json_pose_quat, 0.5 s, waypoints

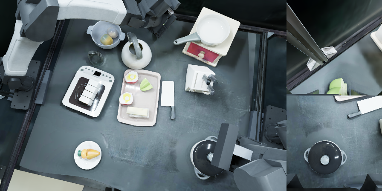R -104 -286 175, 5 27 -96, 99 -14 1, 39. L 351 18 28, 62 -34 -71, -57 -81 -11, 63. Camera -114 -29 712, 23 6 -97, 20 -98 -1
{"right": {"position": [-0.104, -0.286, 0.175], "rotation": [0.085, -0.748, -0.649, -0.108], "gripper": 0.039}, "left": {"position": [0.351, 0.018, 0.028], "rotation": [0.066, 0.875, -0.300, 0.375], "gripper": 0.063}}

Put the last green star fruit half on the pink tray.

{"right": {"gripper": 0.040}, "left": {"position": [0.355, 0.013, 0.021], "rotation": [0.068, 0.876, -0.298, 0.373], "gripper": 0.049}}
